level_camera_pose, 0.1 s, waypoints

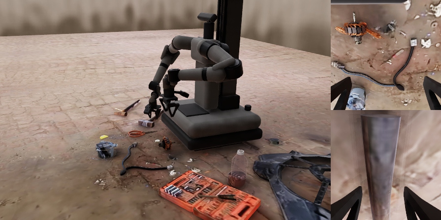R -85 856 2191, 4 99 10, -91 -1 42, 52. L 20 604 1623, 2 100 0, 35 -1 -94, 89. Camera 882, 0 34 94, 100 0 0
R479714798504599510409499542052 L505651656502600500535499406089

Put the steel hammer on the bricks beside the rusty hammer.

R478715796503600508409500542054
